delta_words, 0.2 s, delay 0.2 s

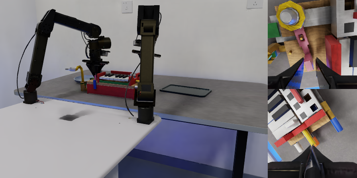R 47 215 1232, -25 97 1, 85 21 48, 0. L -213 269 1309, 0 100 0, 85 0 -53, 19. Camera 371, 0 26 97, 100 1 0

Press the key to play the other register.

R left 15 up 5 near 9 tipnear 1 cw 15 tipright 13 L right 0 close 1
